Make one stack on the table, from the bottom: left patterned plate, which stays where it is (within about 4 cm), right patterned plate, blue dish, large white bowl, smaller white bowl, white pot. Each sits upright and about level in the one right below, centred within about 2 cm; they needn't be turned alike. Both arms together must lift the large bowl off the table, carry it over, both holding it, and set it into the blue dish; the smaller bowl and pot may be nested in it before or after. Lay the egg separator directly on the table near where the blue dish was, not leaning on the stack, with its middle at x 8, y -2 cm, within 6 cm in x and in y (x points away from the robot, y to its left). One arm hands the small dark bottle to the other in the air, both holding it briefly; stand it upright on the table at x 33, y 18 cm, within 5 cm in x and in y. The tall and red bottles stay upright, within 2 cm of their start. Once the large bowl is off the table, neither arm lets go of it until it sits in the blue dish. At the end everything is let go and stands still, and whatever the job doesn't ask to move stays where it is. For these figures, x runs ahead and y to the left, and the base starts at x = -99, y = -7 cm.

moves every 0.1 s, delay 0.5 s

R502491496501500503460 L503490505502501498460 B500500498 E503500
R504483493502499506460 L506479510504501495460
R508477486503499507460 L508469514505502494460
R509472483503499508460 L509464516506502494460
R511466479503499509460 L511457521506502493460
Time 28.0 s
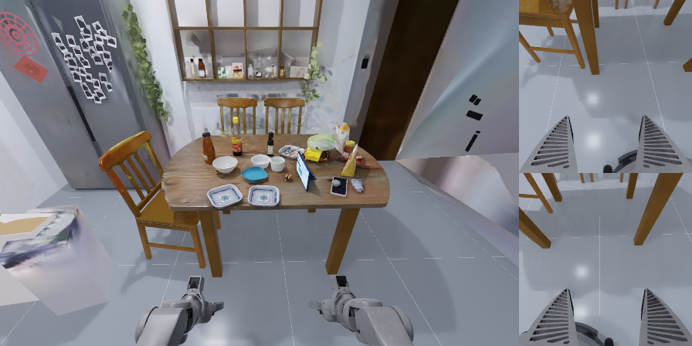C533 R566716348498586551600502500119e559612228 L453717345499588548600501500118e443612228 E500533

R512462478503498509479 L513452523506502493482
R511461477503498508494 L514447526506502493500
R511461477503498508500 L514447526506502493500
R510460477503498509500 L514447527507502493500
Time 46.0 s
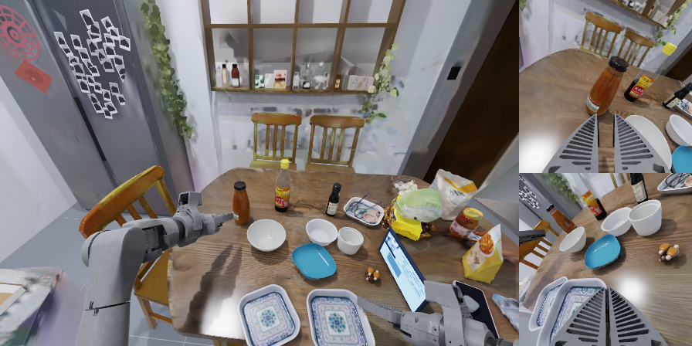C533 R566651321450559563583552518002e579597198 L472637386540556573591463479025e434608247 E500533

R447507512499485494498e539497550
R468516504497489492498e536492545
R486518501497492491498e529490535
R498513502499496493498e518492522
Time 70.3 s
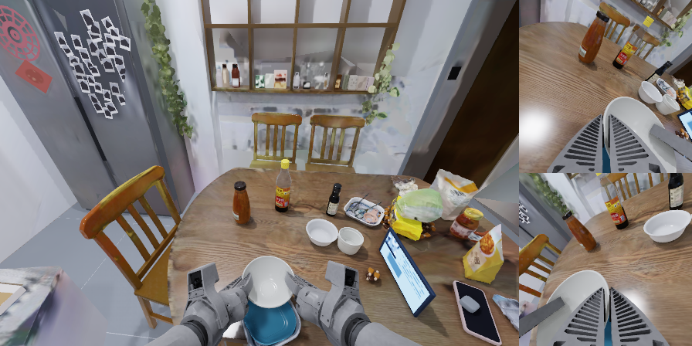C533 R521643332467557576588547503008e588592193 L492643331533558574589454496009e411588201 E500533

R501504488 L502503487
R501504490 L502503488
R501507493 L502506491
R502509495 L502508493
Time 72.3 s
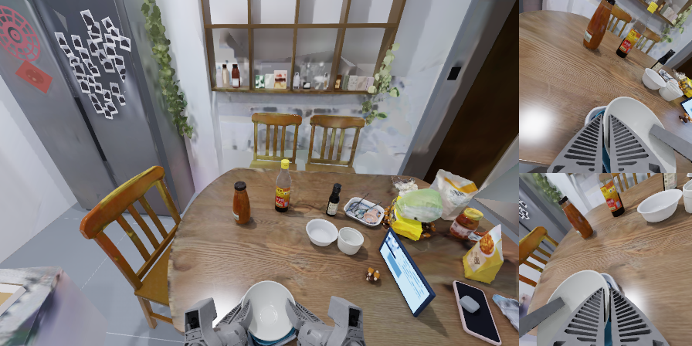C533 R521654321467556576588547503008e589584184 L492655320533558575588454496009e410583194 E500533

hold
L498500501
L498500501
R501497501 L497497501
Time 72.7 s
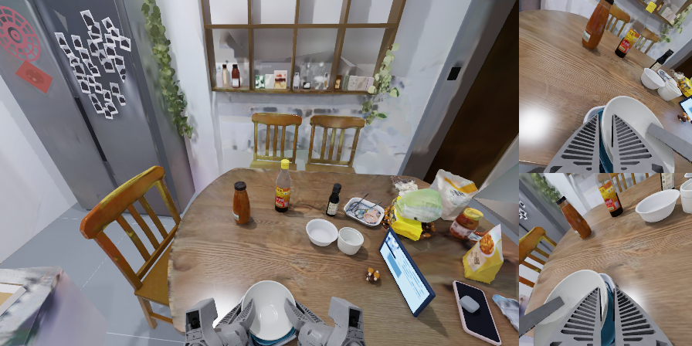C533 R521656321468557576588547502023e589584184 L493655320534558574588453495022e410583194 E500533

R503494501 L496494501
R505491500 L496490500
R506490498 L496490498
R506490498 L496490498
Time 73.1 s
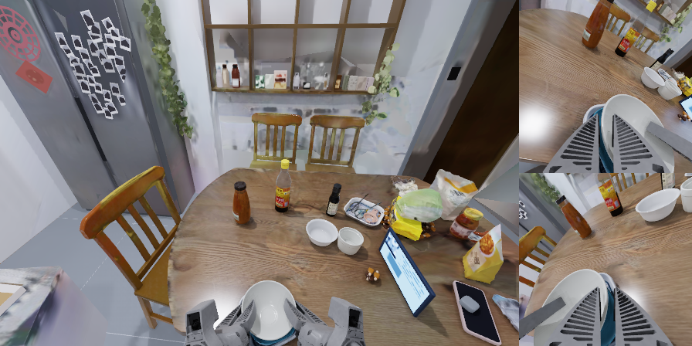C533 R521655321468557576588547502023e589584184 L493655320534558574588453496022e410582194 E500533

R506491499 L496490498
R507489502502495494500 L493488500500507504533
R508487504505491489500 L490486503501512508533
R510484509507489487500 L488483507502515509519
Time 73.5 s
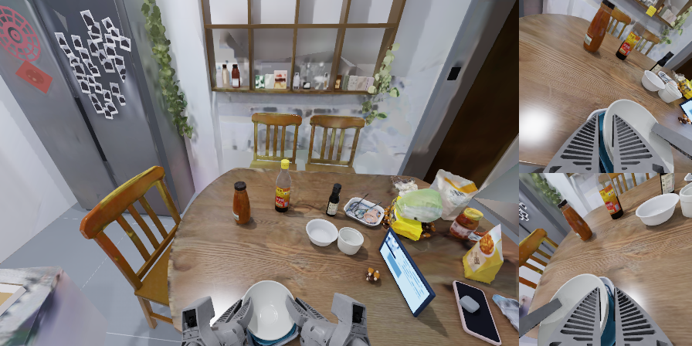C533 R523651322468556576588547503023e591583184 L490652320533557575588454496022e408581193 E500533

R511482513507488487500 L485481510502515509500
R510482515507488486500 L484481511502515509500
R509482516506488487500 L485482511502516509500
R509483518506488487500 L485484510501516509500
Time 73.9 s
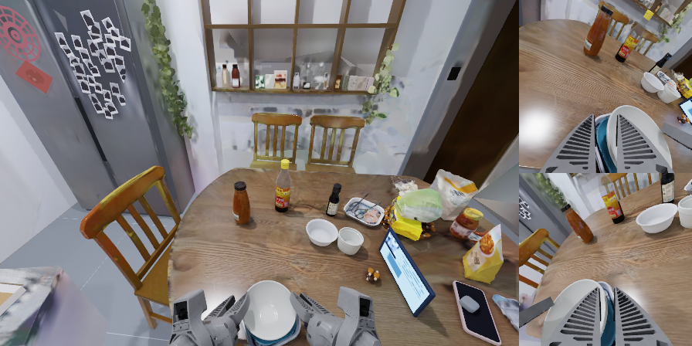C533 R526646323467556576591541509023e596581186 L486647321535559573591459489052e403576196 E500533

R508483518507487487500 L486485509501515509500
R508485517507488487500 L487488508502515510500
R507488516506488487500 L487489507502515510500
R506490513506490488500 L491493505501515509500
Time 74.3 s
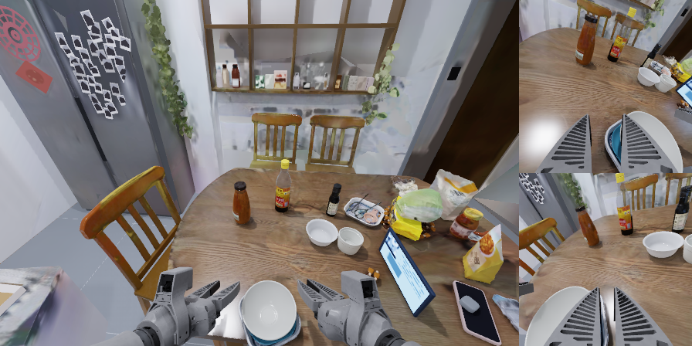C533 R532639330466555576594521527023e606580194 L477639327541561567591471470054e392568204 E500533

R505492511505491490500 L494496503501514509500
R502497505503495495500 L497498501501508506500
R501500502 L499500500500503502500
hold
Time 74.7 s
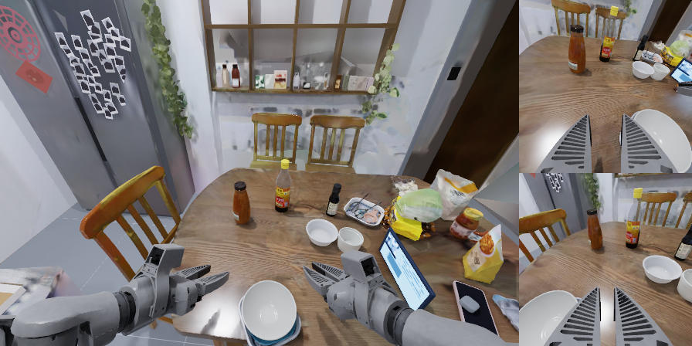C533 R535633336463555575590502543023e615578204 L470633332546565561586485451054e384560212 E500533

hold
hold
hold
R501500503e500501503
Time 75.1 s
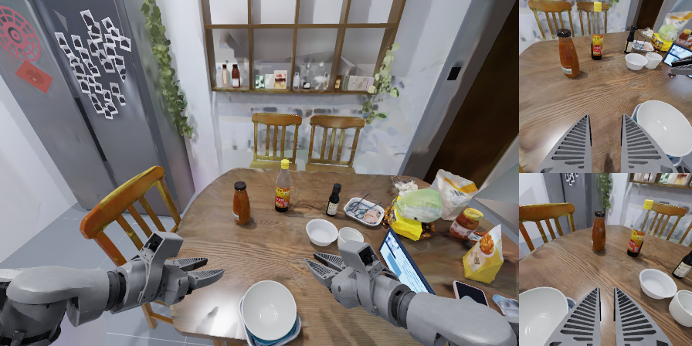C533 R536631339462555575586492550023e619576209 L469631332548568556580491441054e381554218 E500533

R503500511503498498500e500504505
R505499521506496496500e499506508
R508498530508495495500e498509512
R509499535510494493500e498511514
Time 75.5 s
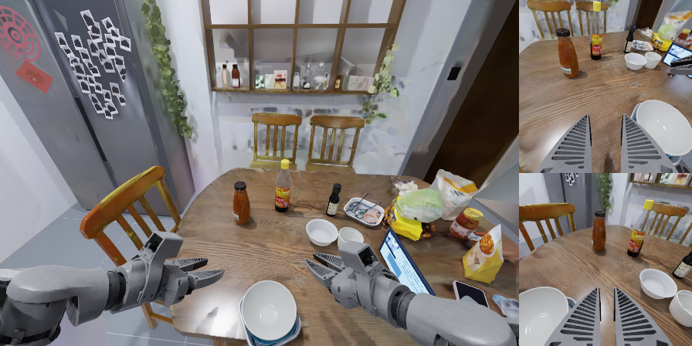C533 R536631339462555575586492550023e619576209 L469632332548568556580491441054e381554218 E500533

R510501537511492491500e497512517
R511503537511490489500e497512519
R512508536510488487500e497512520
R513513532508488485500e496512522
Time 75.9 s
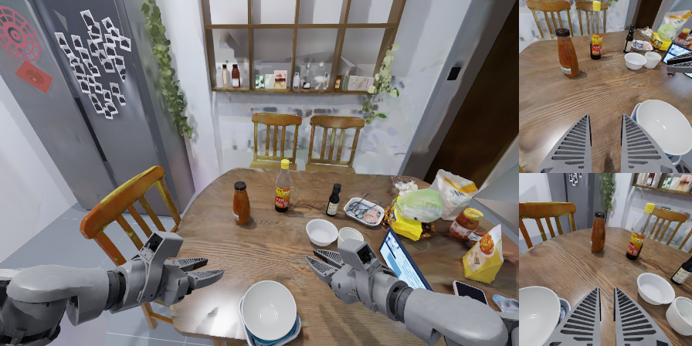C533 R538632345461552576583484554023e618578212 L469632332548568555580492441054e381554218 E500533

R515516528506488484500e497511521
R515518524505489484500e497509520
R516519519504490485500e497507518
R515518515502492487500e498506516
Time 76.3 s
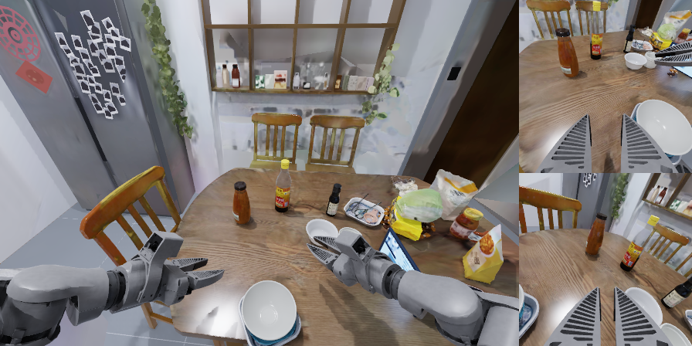C533 R542635358457548577570463562023e617582218 L469632332548568555580492441054e381554218 E500533

R513515511501494490500e498504513
R508508508500496494500e499503508
R503502505e499502504
R500498503
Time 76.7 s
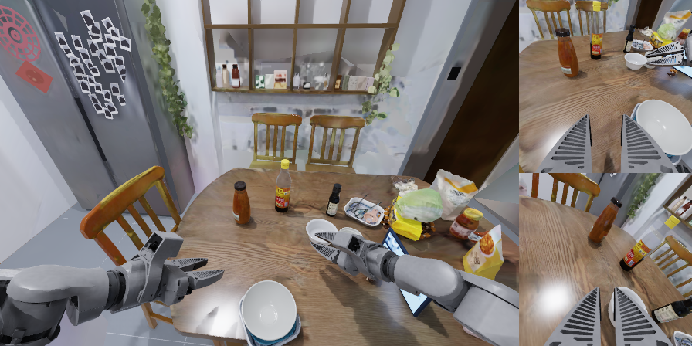C533 R548644366457553573548445569023e616586225 L469632332548568555580492441054e381554218 E500533

R499498501
hold
hold
hold
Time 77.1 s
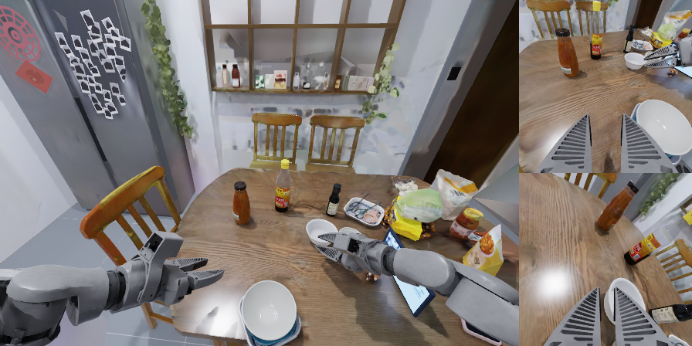C533 R552649369458558570538441571023e616587229 L469632332548568555580492441054e381554218 E500533

R501502504
R502505507
R502508507
R502507507
R503507507
R503507507
R503508507
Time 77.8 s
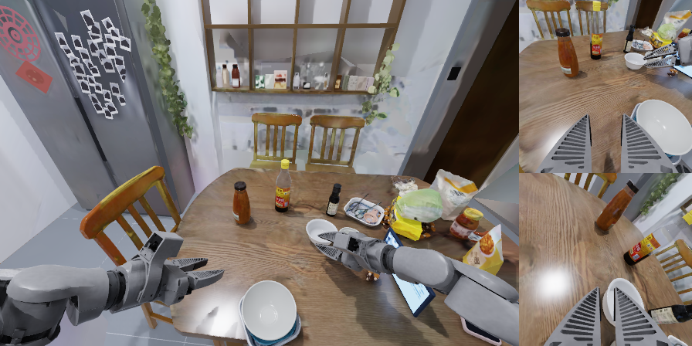C533 R552650370458558570538441571023e615588230 L469632332548568555580492441054e381554218 E500533

R502507507
R503507507
R503507506
R502505505
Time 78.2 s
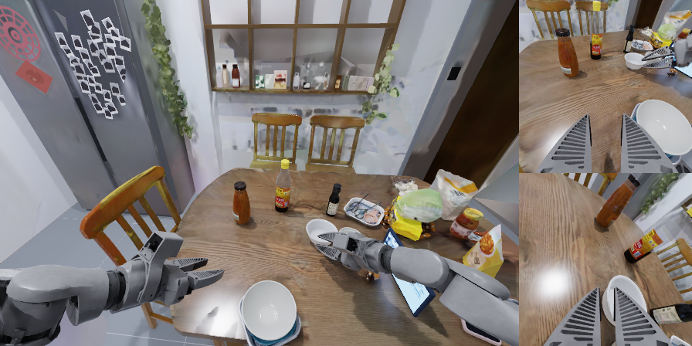C533 R553653372458558570538441571023e614589232 L469632332548568555580492441054e381554218 E500533

R501503504
R500501502501500500477
R500501501501500500477
R500501500500500500494
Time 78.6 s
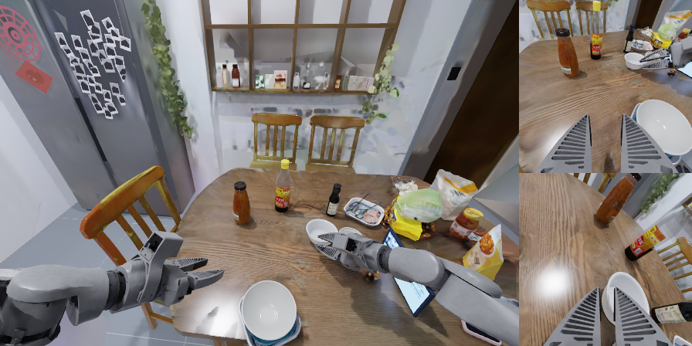C533 R554656374458558570538441571023e613590233 L469632332548568555580492441054e381554218 E500533

R500502499
R500502499
R500502499
R498499500
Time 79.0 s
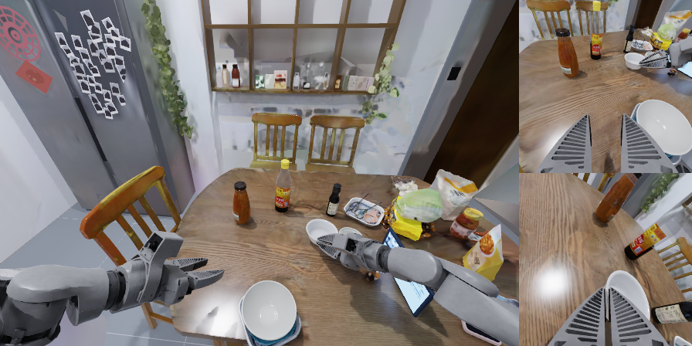C533 R554656376458557570538440571004e613591234 L469632332548568555580492441054e381554218 E500533

R496496501
R491489497500499500497
R488483493500497501497
R486478485500495501497
R484476478500493500497
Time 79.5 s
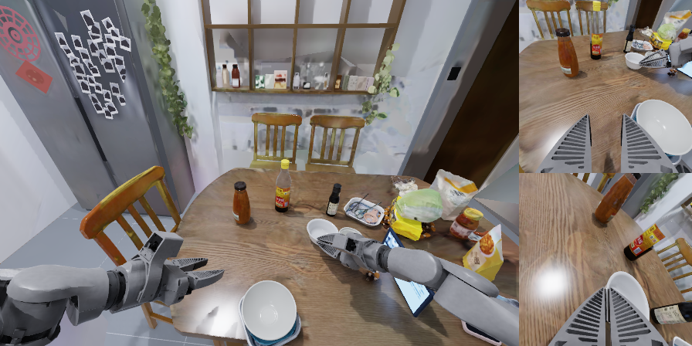C533 R554656375458557570538440571004e613591234 L469632332548568555580492441054e381554218 E500533

R479474469500493500497
R477472463500493500497
R476473458499493500497
R477474457498493499497
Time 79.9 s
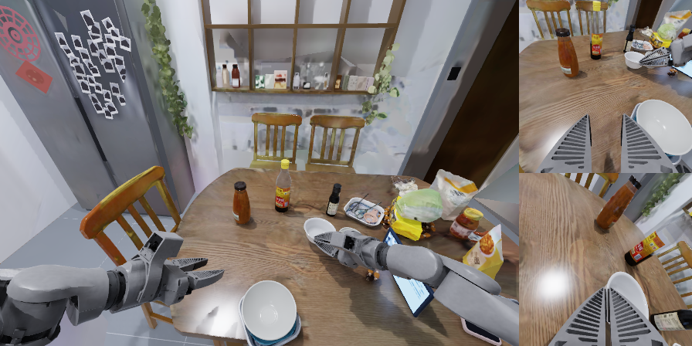C533 R550650373455557569535441572004e615588232 L469632332548568555580492441054e381554218 E500533

R476475455498493500497
R476475455499493500497
R476477454498493500497
R477476456498494500497
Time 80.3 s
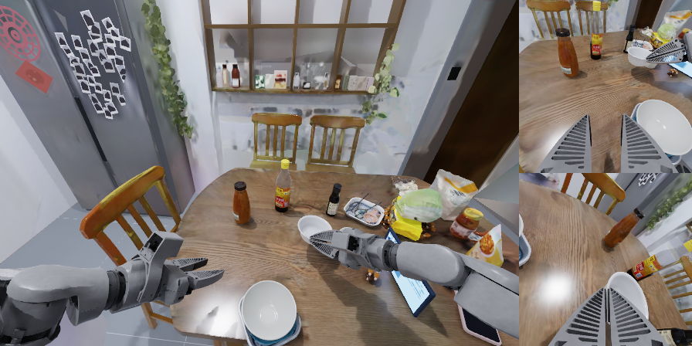C533 R541637360448556565528440575003e619582227 L469632332548568555580492441054e381554218 E500533

R479477460499494500497
R481479463499494500497
R486484472500495501497
R490488480500495501497
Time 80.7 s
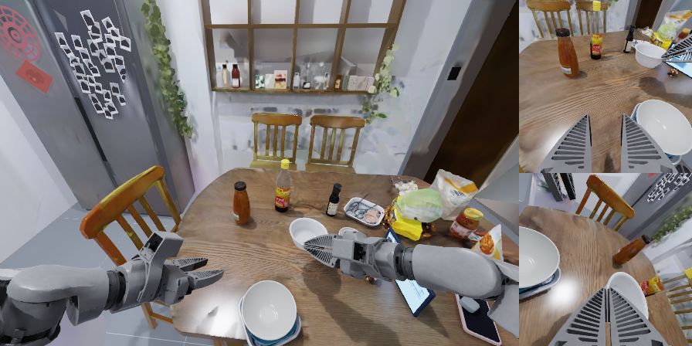C533 R532625344443557559520440577003e622576219 L469632332548568555580492441054e381554218 E500533

R495493490500497500497
R498496497
R499498499
hold
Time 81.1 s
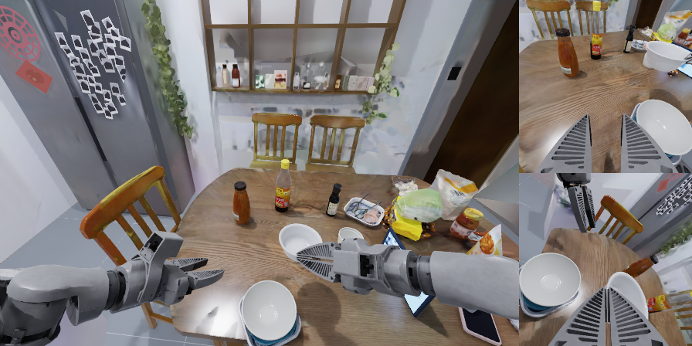C533 R525616330438557554514441579003e622573212 L469632332548568555580492441054e381554218 E500533

hold
hold
hold
hold
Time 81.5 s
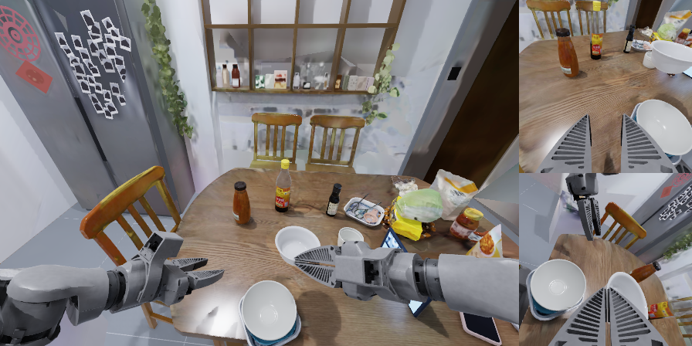C533 R523615327437557552512441580003e621573210 L469632332548568555580492441054e381554218 E500533

hold
R498504497500499501497e496503496
R493514488501497501497e486510483
R485528474501493502497e473518470
R475537460501490502497e462521462
R467539452501488502497e456519462
R465533452500488502497e459515468
R474521466500492501497e472509480
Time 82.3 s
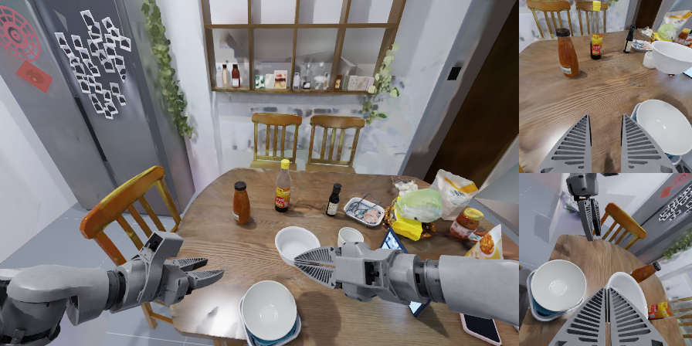C533 R522617325436557551511440579003e617575206 L469632332548568555580492441054e381554218 E500533

R488508486500497500497e487503491
R497502496
hold
hold
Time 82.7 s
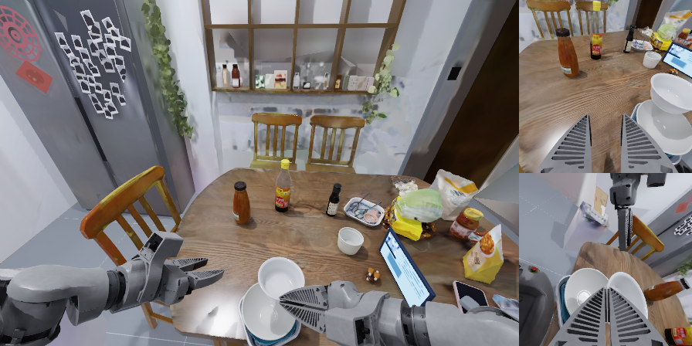C533 R510632307427555540499440580003e606581195 L469632332548568555580492441054e381554218 E500533

hold
R499502500500500496497
R498503500500500491497
R499504502501500494497
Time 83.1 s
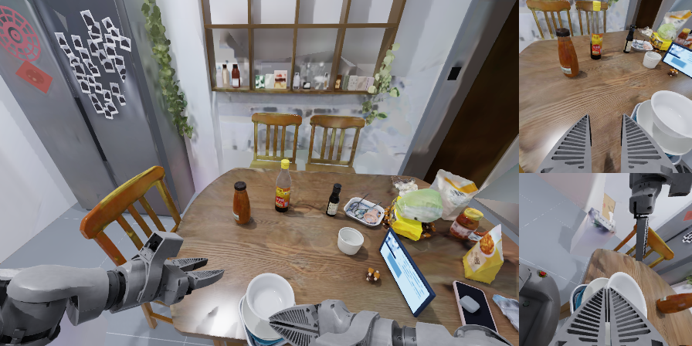C533 R507634304426555538497440580003e600583191 L469632332548568555580492441054e381554218 E500533

R499505503
R500510502
R499511501
R500512501
R500513501
R499513501
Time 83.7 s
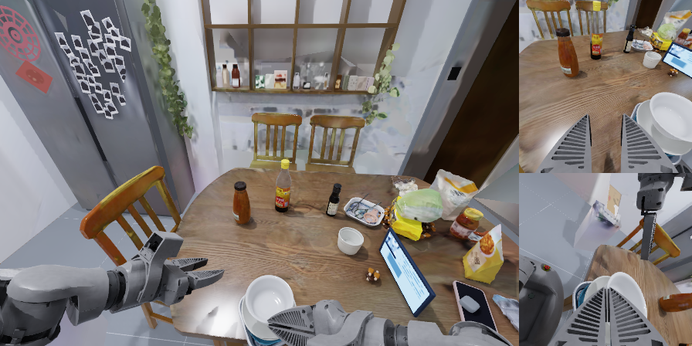C533 R507637303430561538492441580003e600583192 L469632332548568555580492441054e381554218 E500533

R499513501
R500511502
R500510502
R500507501
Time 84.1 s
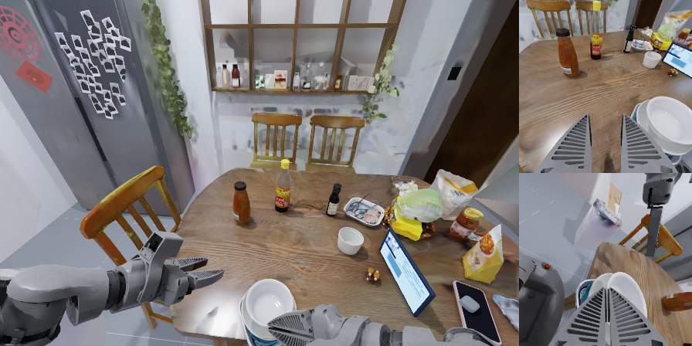C533 R507642303430561538493441580003e600584192 L469632332548568555580492441054e381554218 E500533

R500504501
R499501502500499500514
R499499503500499500507
R499495500500500500505
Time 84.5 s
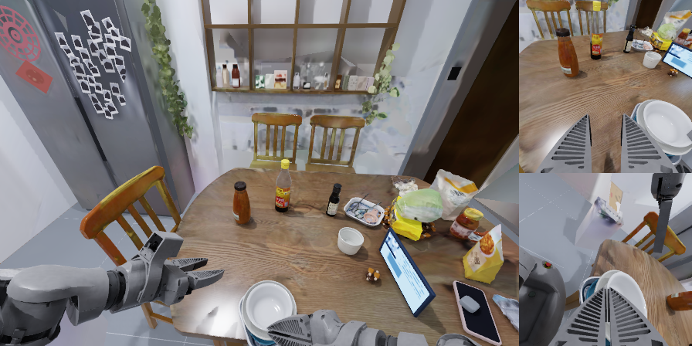C533 R506646303430561538492441580003e600584192 L469632332548568555580492441054e381554218 E500533

R500493496
R502492494
R502492493
R501494497
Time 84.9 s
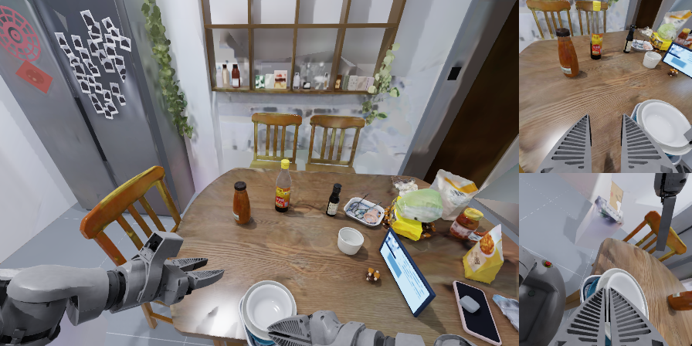C533 R506647304430561538492440580011e600584192 L469632332548568555580492441054e381554218 E500533

R500496503
R500500508
R500503510
R500507506
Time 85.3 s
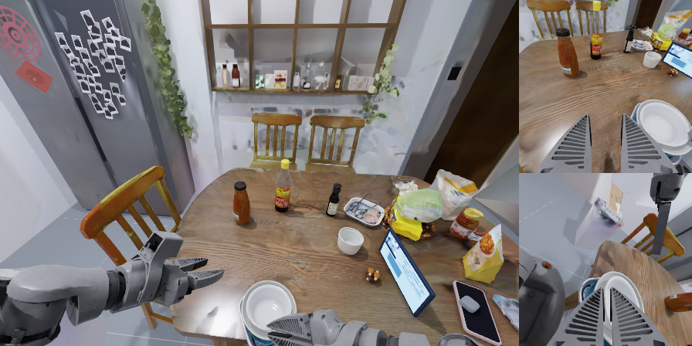C533 R506643302430560538492440580011e600583192 L469632332548568555580492441054e381554218 E500533

R500508503
R500507501
R501506501
R500504501
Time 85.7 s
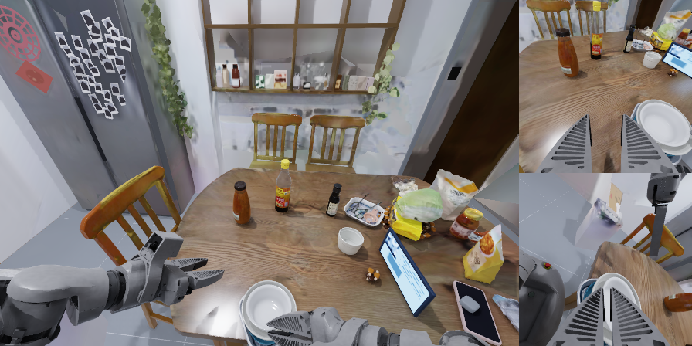C533 R506643304430561538492440580011e600584192 L469632332548568555580492441054e381554218 E500533

R500502501
R500498501
R501495501
R502488503
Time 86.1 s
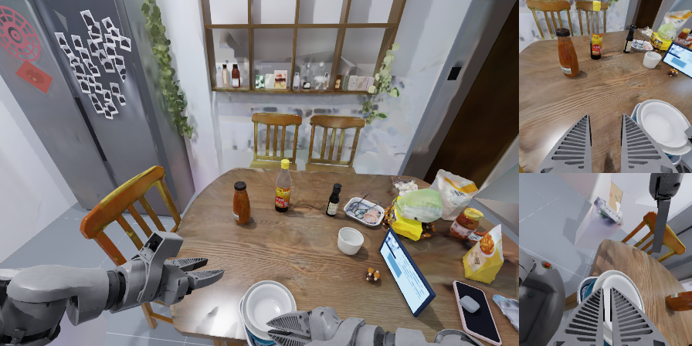C533 R506645304430561538492441580011e600585193 L469632332548568555580492441054e381554218 E500533

R504484503
R508480508499503500515
R512478511497505501515
R512481511497505502509
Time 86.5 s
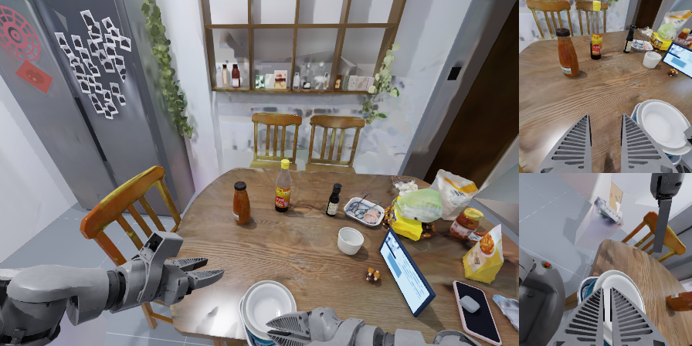C533 R506645304430560538492440580011e600585193 L468632332548568555580492441054e381554218 E500533

R511487511498505502500
R506494506498503501500
R502499502
hold
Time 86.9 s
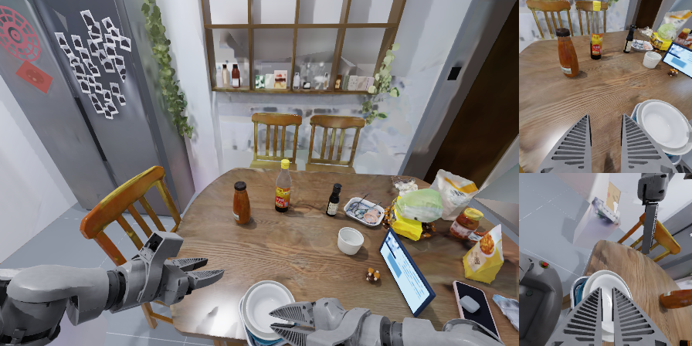C533 R509637307431561540495442581024e600585194 L468632332548568555580492441054e381554218 E500533

hold
hold
hold
R504503506499502500500e501502504
